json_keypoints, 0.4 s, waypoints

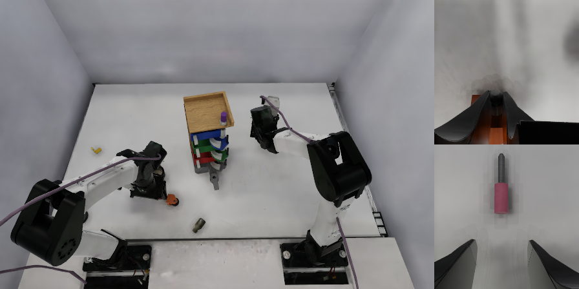R 455 -189 48, 78 -17 -60, -20 -98 1, 39. L 192 185 27, 2 5 -100, 99 -17 1, 10. Camera -109 9 852, 53 -2 -85, -2 -100 1
{"right": {"points": [360.8, -169.0, 120.7, 460.5, -160.2, 48.3, 448.6, -217.6, 48.7]}, "left": {"points": [189.7, 179.4, 147.2, 206.9, 182.4, 27.6, 177.7, 187.4, 27.2]}}

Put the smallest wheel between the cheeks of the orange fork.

{"right": {"points": [360.8, -169.0, 120.7, 460.5, -159.9, 48.3, 448.6, -217.6, 48.7]}, "left": {"points": [191.4, 178.5, 140.7, 202.5, 182.9, 20.9, 182.8, 186.3, 20.9]}}
